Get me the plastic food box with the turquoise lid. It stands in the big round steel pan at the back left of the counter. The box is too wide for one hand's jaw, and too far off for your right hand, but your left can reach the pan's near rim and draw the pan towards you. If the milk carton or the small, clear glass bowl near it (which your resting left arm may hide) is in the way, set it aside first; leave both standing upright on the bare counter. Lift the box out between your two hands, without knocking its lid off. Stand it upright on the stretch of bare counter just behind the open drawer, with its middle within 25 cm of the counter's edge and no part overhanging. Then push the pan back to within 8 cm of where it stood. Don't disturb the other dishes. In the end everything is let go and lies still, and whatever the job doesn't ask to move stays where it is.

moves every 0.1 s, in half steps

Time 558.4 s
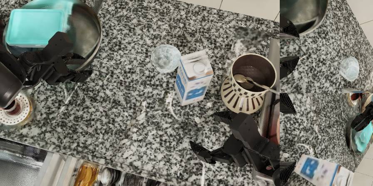C565 R542731329442563552565497576097e601681215 L457744384553575540551510414039e389670286

R498504475494478494500 L435504491506532517500
R496502476494478494500 L433504492508532516500
R498504475493478492500 L431504490508530516500
R497502486496488495500 L456504494504516511500
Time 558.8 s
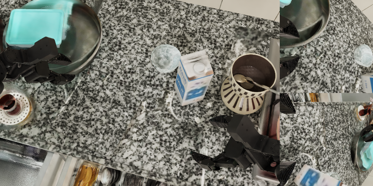C565 R541732324438568540553498585097e602678218 L446745382553578533531518407039e385667284

R499500490499490496500e499500504 L463504496503514509500
R498502484497486497500 L464502494504520511500e496502495
R495500485497486497500 L454502497504518511500
R496498495499494498500 L476502498502510506500
